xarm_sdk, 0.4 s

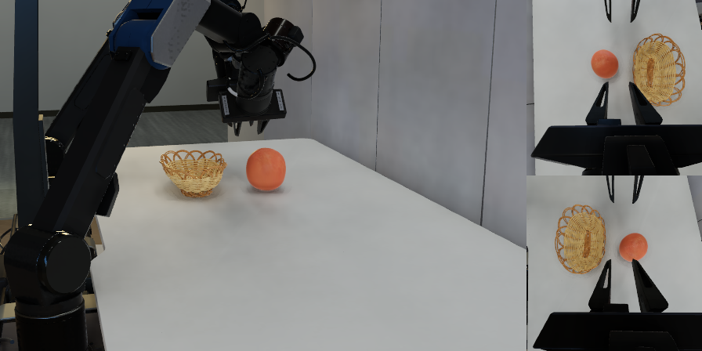R 344 63 125, 10 74 -67, 100 -8 5, 36. L 359 192 121, -2 -70 -71, -99 8 -6, 37. Camera 24 -1204 349, 26 94 -23, 96 -26 0
right.set_servo_cartesian([344.1, 63.3, 124.6, 175.6, -48.0, 88.4])
right.set_gripper_position(313)
left.set_servo_cartesian([359.3, 191.9, 121.0, -175.3, -44.2, -98.1])
left.set_gripper_position(323)

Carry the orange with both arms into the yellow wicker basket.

right.set_servo_cartesian([381.7, 53.9, 88.5, 176.8, -47.7, 86.4])
right.set_gripper_position(311)
left.set_servo_cartesian([397.6, 183.2, 87.4, -176.4, -44.1, -98.2])
left.set_gripper_position(314)
